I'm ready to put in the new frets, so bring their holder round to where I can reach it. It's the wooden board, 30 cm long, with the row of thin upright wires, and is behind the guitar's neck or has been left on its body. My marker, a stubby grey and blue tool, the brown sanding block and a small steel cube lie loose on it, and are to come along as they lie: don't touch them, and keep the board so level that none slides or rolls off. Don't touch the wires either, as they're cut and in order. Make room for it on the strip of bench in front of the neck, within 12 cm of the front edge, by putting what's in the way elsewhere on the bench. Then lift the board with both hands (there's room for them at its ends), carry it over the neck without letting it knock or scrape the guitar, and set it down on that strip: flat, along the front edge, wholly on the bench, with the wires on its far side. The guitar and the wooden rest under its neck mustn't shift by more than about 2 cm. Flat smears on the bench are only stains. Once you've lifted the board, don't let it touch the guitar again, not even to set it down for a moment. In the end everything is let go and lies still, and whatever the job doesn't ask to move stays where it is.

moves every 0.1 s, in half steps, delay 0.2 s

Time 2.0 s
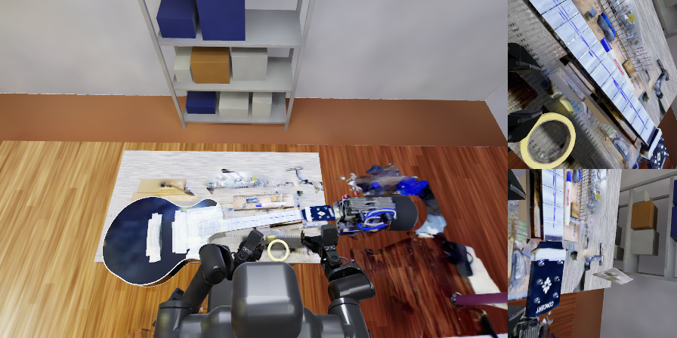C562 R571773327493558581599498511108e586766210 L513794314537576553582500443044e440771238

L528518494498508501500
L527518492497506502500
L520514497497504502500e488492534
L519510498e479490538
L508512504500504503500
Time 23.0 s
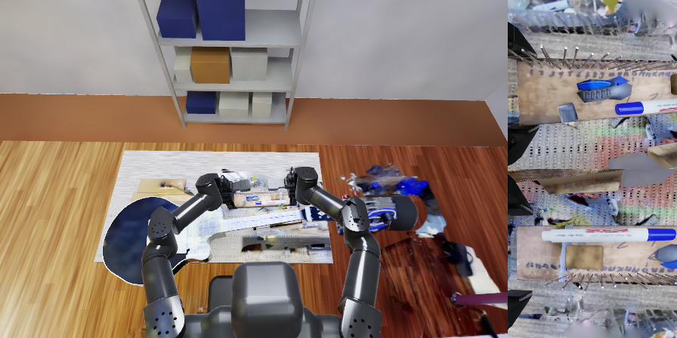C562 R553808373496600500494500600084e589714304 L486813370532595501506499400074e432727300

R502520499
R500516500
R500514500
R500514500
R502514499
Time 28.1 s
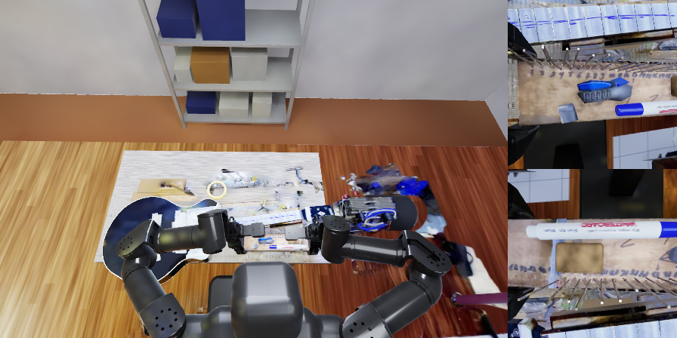C562 R566785311497600500500500600072e631703275 L499783312532595499502499400074e413727290

R495572494 L501574492e491502492
R495548494 L500550493e493492500
R495544496 L499546496
R493550500 L499550498
R495550494 L500552493
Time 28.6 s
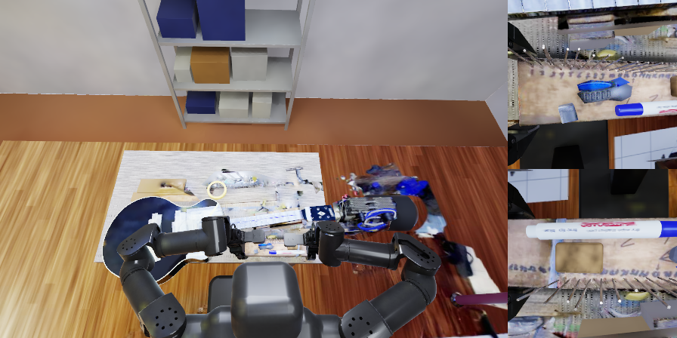C562 R567799309497600500500500600072e630710275 L500797310532595499501498400074e412730288

R494540495 L500542493
R495534496 L501534494
R495528496 L501530494
R496522498 L501524494e502498503
R496518498 L501518494e501496504
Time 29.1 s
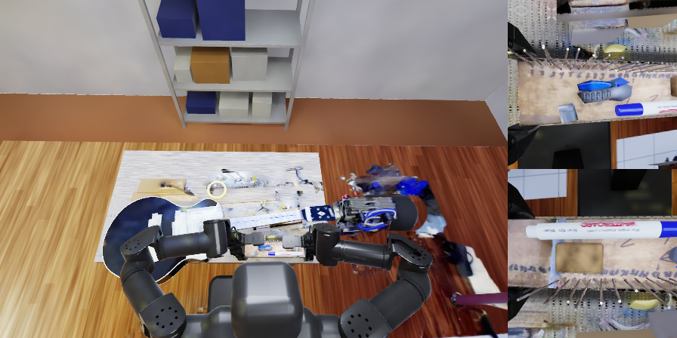C562 R567809309497600500500500600072e628714276 L500807310532595499501498400074e412732287

R496514501 L500514500
R496512501 L502514499
R496514498 L500514497
R496514498 L501516494
R495512496 L501514494
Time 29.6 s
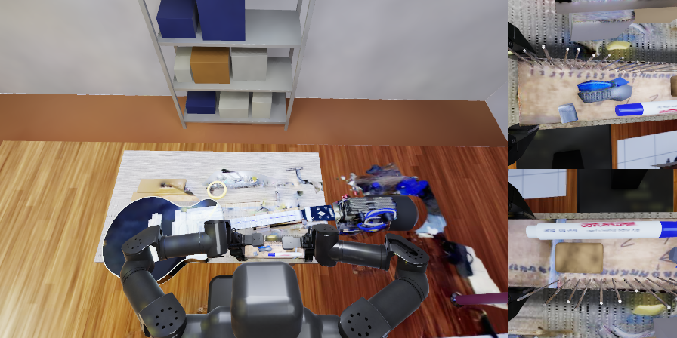C562 R567813309497600500500500600072e627716276 L500811310532595499501498400074e412732287

R496508498 L502508496
R496504498 L502504496
R496502498 L502502496
R496502498 L500502497
R496502498 L500502497
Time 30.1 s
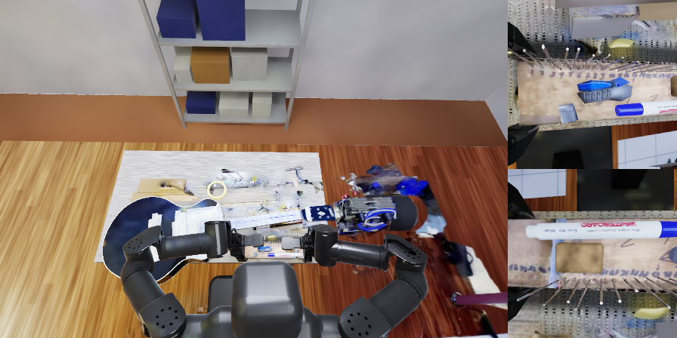C562 R567815309497600500500500600072e627717276 L500813310532595499501498400074e413733287

R496500498 L502502496
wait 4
R497500500498500501514 L502500499500502500514
R497500500498500501514 L502500499500502500511
R497500500500500500512 L502500499500502500510
hold
hold
hold
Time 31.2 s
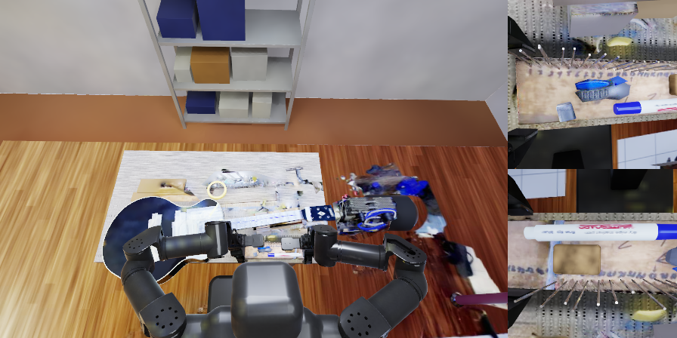C562 R566815308497600499500501600084e627717276 L500813309532595498501498400084e413733287

hold
R501492502 L496492498
R502484499 L493486498
R504464495 L486468495
R507450492 L481452492
R508438487 L478440487
R508434481 L476438481
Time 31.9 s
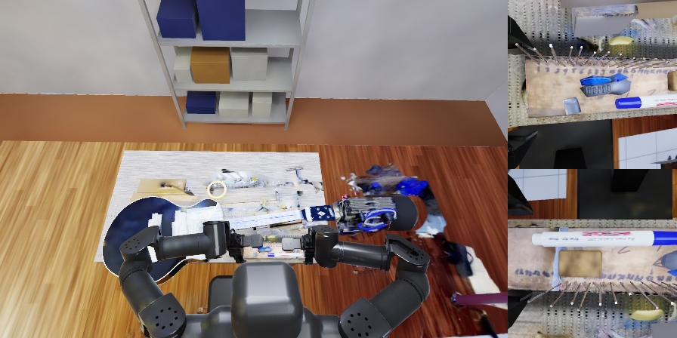C562 R567810307497600499500501600084e628715275 L498809308532595498500497400085e411731286

R506450485 L482452486
R504466492 L488468491
R502482496 L494484495
R501492502 L497494500
hold
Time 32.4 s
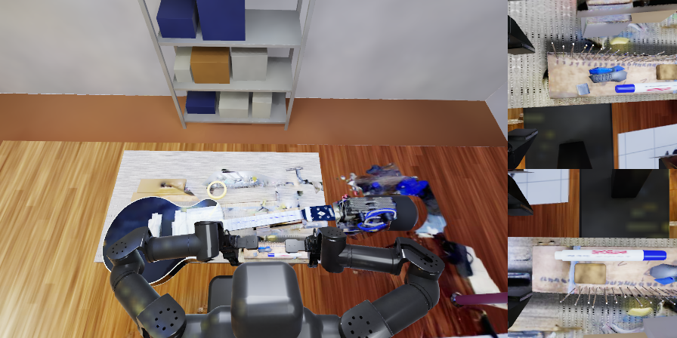C562 R568799303497600499500501600084e632710272 L493798304532595498500498400085e405727284

hold
hold
hold
hold
hold
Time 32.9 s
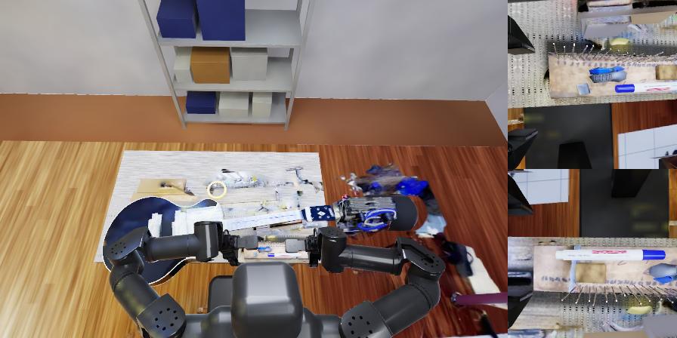C562 R568799303497600500500500600084e632709271 L493798304532595498500498400085e405726284

hold
hold
hold
hold
hold
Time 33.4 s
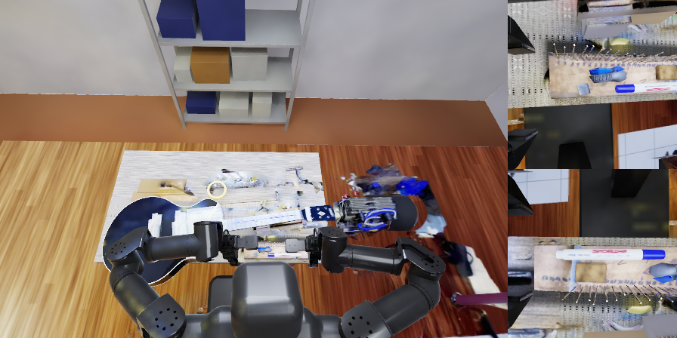C562 R568798303497600500500500600084e632709271 L493798304532595498500498400085e405726284

hold
hold
hold
hold
hold
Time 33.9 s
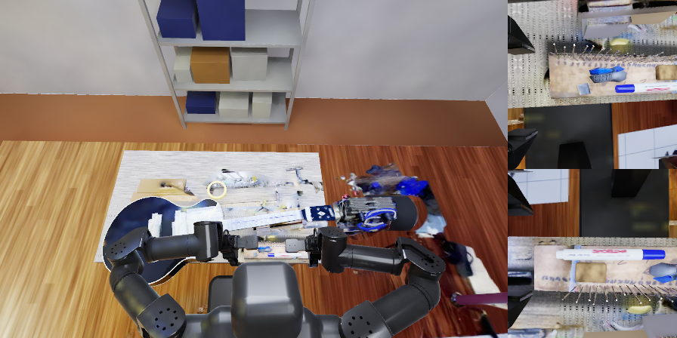C562 R568798303497600500500500600084e632709271 L493798304532595498500498400085e405726284

done
